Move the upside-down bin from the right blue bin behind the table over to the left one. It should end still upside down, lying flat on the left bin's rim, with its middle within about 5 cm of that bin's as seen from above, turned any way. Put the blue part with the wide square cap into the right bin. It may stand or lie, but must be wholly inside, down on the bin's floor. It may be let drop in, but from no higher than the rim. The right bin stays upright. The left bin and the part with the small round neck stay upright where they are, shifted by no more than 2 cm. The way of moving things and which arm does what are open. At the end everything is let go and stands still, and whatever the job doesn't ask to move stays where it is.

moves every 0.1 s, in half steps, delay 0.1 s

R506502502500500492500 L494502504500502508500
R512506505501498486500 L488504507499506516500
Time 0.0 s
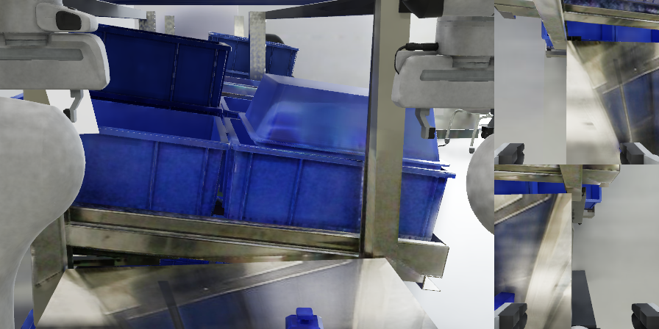C514 R577540455498600497600502505078e582460340 L425532445499600501600501507077e434453328

R523510511502496472500 L475508515500512530500
R533514518504496460500 L467510524500516542500
R539516524507494452500 L464512536503518550500
R538516528507494450500 L465512544503520552500
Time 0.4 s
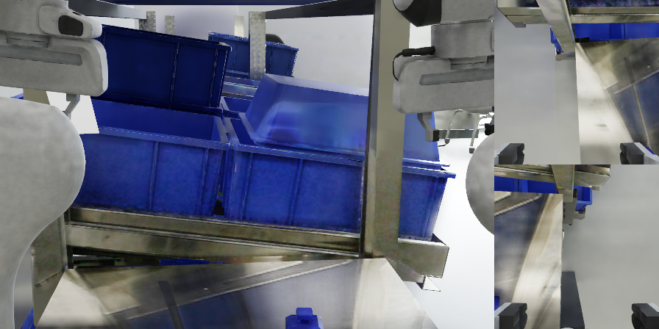C514 R580540457513599499599487509078e580459341 L422531447482598502598518499077e436453329

R536514532509492450500 L473510553507522552500
R532512534511490453500 L477508557507524550500
R528510538515488455500 L484504561509526549500
R524508539517488455500 L492502566511526547500
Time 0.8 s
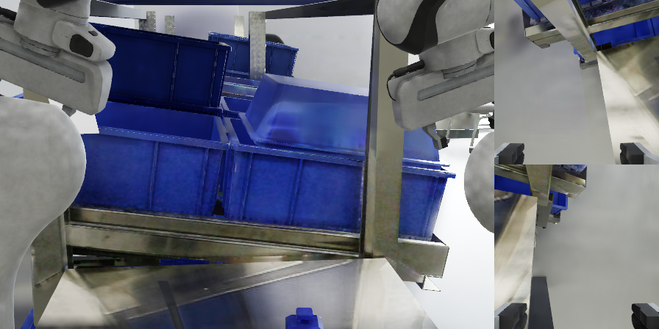C514 R584541461534594505593466512078e576458343 L419531452461591509591540490077e439452333

R520506541519486457500 L500500570514528543500
R514506541519484457500 L508498573516530541500
R507504545520480459500 L518498577516534539500
R501504546520478461500 L524496577518536537500
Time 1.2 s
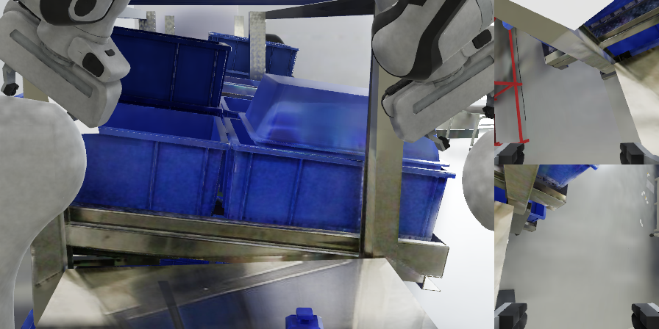C514 R586540469554582518581443515078e571458347 L419530462442577525575563480077e444450338

R495502548522476463500 L533498580518536535500
R489502547522476465500 L541498581518538533500
R483504549524474469500 L551500581518540531500
R477504551524472471500 L560502580516542527500
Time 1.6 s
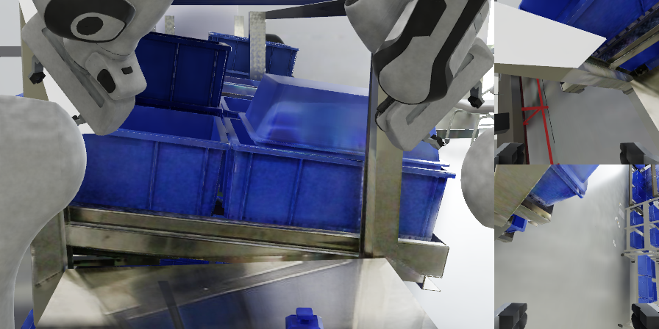C514 R584538475564570533568429517078e567457349 L424528471435564542559577474077e447450343

R471506550524470473500 L568506578517544525500
R465508550523468475500 L574508578517544523500
R459508550521466477500 L580512575515544519500
R455508551521466479500 L584514571513544517500
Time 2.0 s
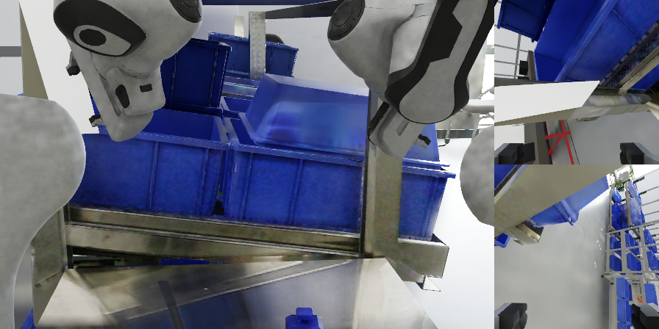C514 R579538482566555551554418518078e563457353 L434527481438549562539587471077e450449349

R466506540515474487500 L565514556509534511500
R464508542515474489500 L567516554508534508500
R459510544515472491500 L571518552508536508500
R464510538512476493500 L563518546506532506500
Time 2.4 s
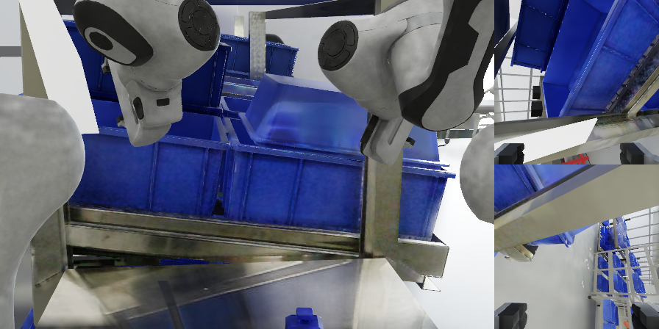C514 R572538488561542567542411517078e560457357 L446528489448538577524593471077e450448355

R458514540510474493500 L571524546506534506500
R454516541510470493500 L577526547506536506500
R456516538510472495500 L572526544506532506500
R454520537508472496500 L578530543506534506500
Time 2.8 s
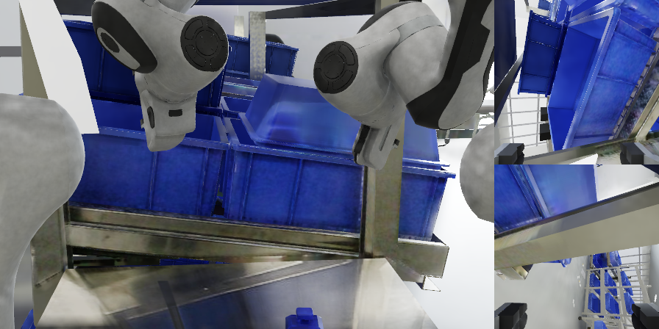C514 R566539493553534578535408517078e560456361 L456530494461533586514595470077e448447362

R452522539508470496500 L582532545506534506500
R454522537508472496500 L578530543506532506500
R452526537506470498500 L584536541504534506500
R452528539506470498500 L590538541504534506500
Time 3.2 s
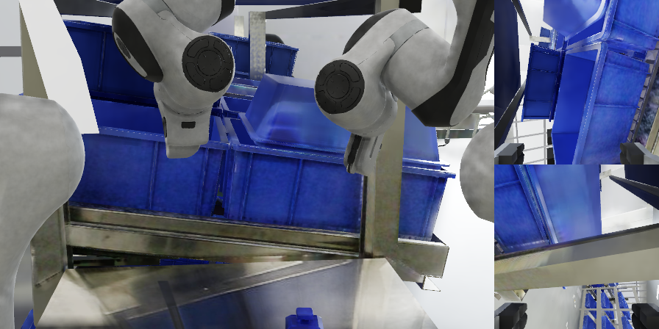C514 R559541496543530585530406518078e561455366 L466532497473529592505596471077e446446369

R452528539508472496500 L592540539504534506500
R454532541508472498500 L596546540504534506500
R454538541506470498500 L596550540502534504500
R454540541504470498500 L598554542502534504500
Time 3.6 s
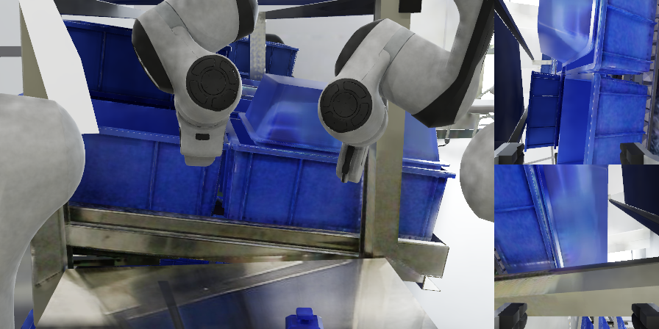C514 R551544501528526592524405519078e564454374 L480537502490526596494596474077e441447380

R466534534504478500500 L574546534500526502500
R468538540502478502500 L574550538500524502500
R467542544502476502500 L576552540500524504500
R465548550502474500500 L584556543500526506500
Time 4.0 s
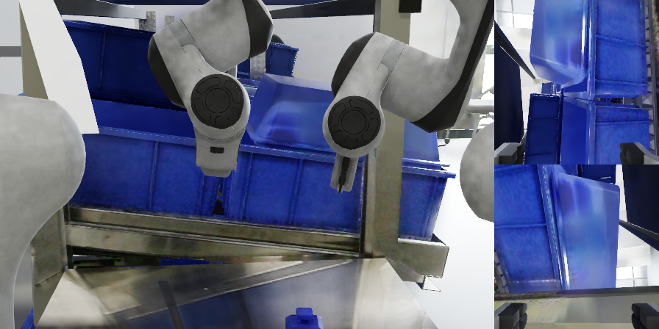C514 R546549505517524596520404521078e568454383 L490542505503525597489596476077e437450392

R473544545502480502500 L570550538500520506500
R483546545502484502500 L564552540500516506500
R491542546500486502500 L554550539500514506500
R495538544500488502500 L550546539500514506500
